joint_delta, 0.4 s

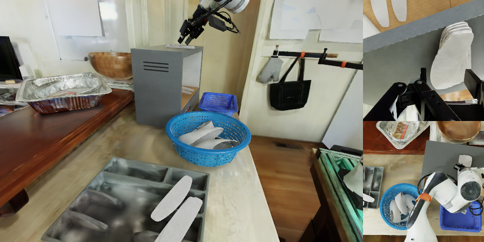R joints -20 20 0 -89 18 144 -16, 766 -247 367, 61 -3 -79, 21 97 12, 52. Camera 403 608 401, 35 -83 -44, -92 -40 4

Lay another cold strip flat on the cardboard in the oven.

R499506502495505522493499
